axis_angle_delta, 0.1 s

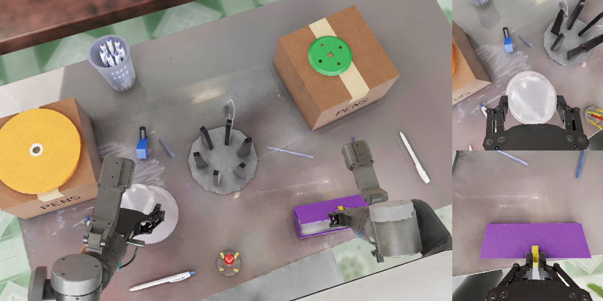R 190 -214 86, 25 -3 -97, -13 -99 0, 8. L 309 151 193, 50 -29 -82, -51 -86 0, 67. Camera 117 51 1045, 27 -9 -96, -32 -95 0

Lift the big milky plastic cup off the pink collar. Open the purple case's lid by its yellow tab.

right position: 1.7 -0.5 0.8; rotation: 0.18 0.98 -0.10 4.4; gripper: 0.0
left position: 0.0 0.0 0.0; rotation: -0.48 0.50 -0.72 0.1; gripper: 2.7
